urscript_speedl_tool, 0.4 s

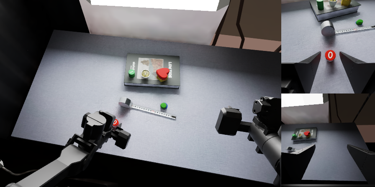R 283 462 163, 11 66 75, 99 1 -16, 86. L -106 709 206, 32 70 63, 89 0 -45, 49. Camera 745, 0 90 43, 100 0 0

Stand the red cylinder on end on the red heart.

speedl(in_tool([0.000, 0.000, 0.000, 0.00, 0.00, 0.00]), a=5) # right
rq_move(0) # right
speedl(in_tool([-0.013, 0.000, 0.016, -0.02, 0.01, 0.01]), a=5) # left
rq_move(220) # left
